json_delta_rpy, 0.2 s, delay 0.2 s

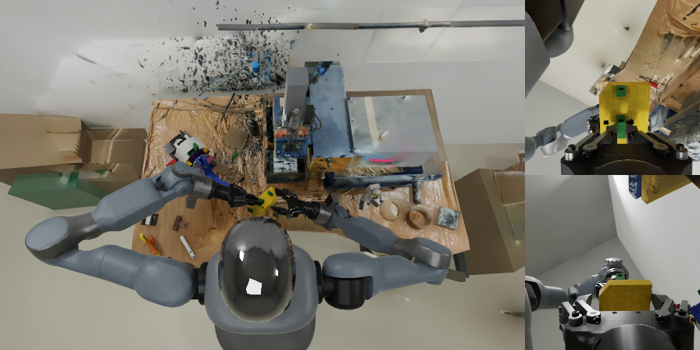R 281 -34 275, 12 87 47, 89 11 -44, 81. L 272 6 269, -11 -87 -48, 89 13 -44, 12. Camera -16 -15 1283, 36 1 -93, -1 -100 -1

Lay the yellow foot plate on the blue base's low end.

{"right": {"position": {"x": -2.0, "y": -10.3, "z": -5.9}, "rotation": {"roll": 0.1, "pitch": -0.1, "yaw": 0.2}, "grip": 0.79}, "left": {"position": {"x": 6.1, "y": 7.9, "z": -5.8}, "rotation": {"roll": 2.2, "pitch": -0.2, "yaw": 1.2}, "grip": 0.00}}
